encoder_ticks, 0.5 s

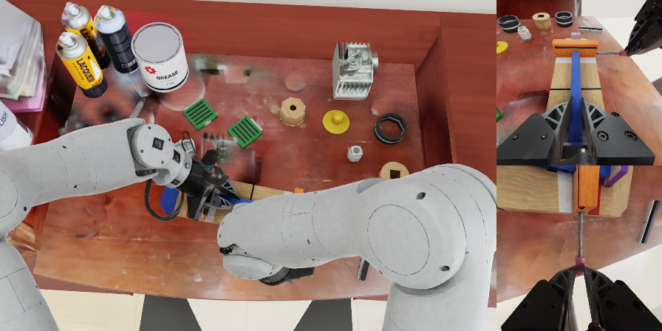R joints -139 92 129 -120 -148 0 -47, 248 -73 39, -5 -25 -97, -14 -96 25, 13. L joints 158 60 -120 -92 -76 -12 -38, 397 32 44, -10 -65 -75, -99 15 0, 18. Camera 103 -12 972, 38 2 -93, 6 -100 0
469,3091,3512,679,359,2047,1514,13,3844,2736,683,1005,1186,1917,1619,18

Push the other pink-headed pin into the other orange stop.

468,3089,3510,682,356,2047,1514,0,3844,2736,683,1005,1186,1916,1619,0
